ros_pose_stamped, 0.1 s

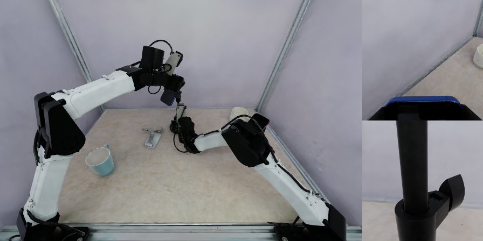R 538 18 103, 99 17 0, 17 -99 0, 16. L 530 23 317, 78 -50 -38, -59 -79 -17, 71. Camera -84 1 575, 77 0 -64, 0 -100 0
right_pose: {position: {x: 0.5383, y: 0.0180, z: 0.1027}, orientation: {x: -0.703, y: -0.061, z: -0.706, w: 0.061}}
right_gripper: {position: 0.0156}
left_pose: {position: {x: 0.5295, y: 0.0235, z: 0.3173}, orientation: {x: 0.770, y: -0.309, z: 0.547, w: 0.106}}
left_gripper: {position: 0.0714}

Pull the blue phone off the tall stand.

right_pose: {position: {x: 0.5384, y: 0.0178, z: 0.1026}, orientation: {x: -0.703, y: -0.061, z: -0.706, w: 0.060}}
right_gripper: {position: 0.0000}
left_pose: {position: {x: 0.5263, y: 0.0280, z: 0.3207}, orientation: {x: 0.770, y: -0.277, z: 0.574, w: 0.022}}
left_gripper: {position: 0.0306}
